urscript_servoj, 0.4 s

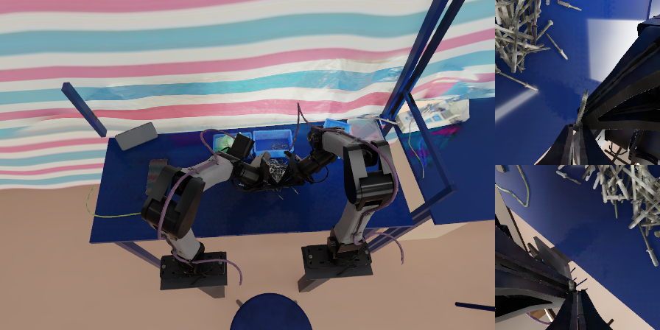R joints 5 101 57 -61 -52 -2, 229 -75 95, -23 77 -60, -10 -63 -77, 0. L joints -32 94 50 -21 47 -33, 222 -48 95, -14 -77 -63, -9 -62 78, 4. Camera -172 44 973, 48 -1 -88, -6 -100 -2
servoj([0.0888, 1.7622, 0.9927, -1.0612, -0.9066, -0.0426]) # right
rq_move(255) # right
servoj([-0.5512, 1.6461, 0.8644, -0.3661, 0.8135, -0.5751]) # left
rq_move(244) # left

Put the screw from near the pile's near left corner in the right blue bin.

servoj([0.0851, 1.7747, 1.0058, -1.0376, -0.9274, -0.0256]) # right
servoj([-0.5511, 1.6498, 0.8689, -0.3708, 0.8238, -0.5709]) # left
rq_move(255) # left
